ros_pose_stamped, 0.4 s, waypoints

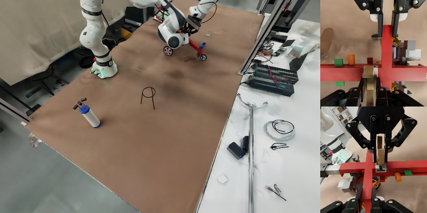R 420 -80 192, -28 85 -44, 89 5 -46, 19. L 449 17 193, -44 -2 -90, -90 -4 44, 21. Camera 855 -1124 852, -29 49 -82, 87 49 -2
right_pose: {position: {x: 0.4202, y: -0.0802, z: 0.1917}, orientation: {x: -0.663, y: -0.530, z: -0.187, w: 0.494}}
right_gripper: {position: 0.0190}
left_pose: {position: {x: 0.4488, y: 0.0171, z: 0.1934}, orientation: {x: 0.704, y: -0.672, z: -0.156, w: 0.166}}
left_gripper: {position: 0.0213}

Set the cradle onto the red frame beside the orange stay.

right_pose: {position: {x: 0.4202, y: -0.0801, z: 0.1917}, orientation: {x: -0.663, y: -0.530, z: -0.187, w: 0.495}}
right_gripper: {position: 0.0000}
left_pose: {position: {x: 0.4492, y: 0.0056, z: 0.1935}, orientation: {x: 0.704, y: -0.672, z: -0.156, w: 0.166}}
left_gripper: {position: 0.0003}
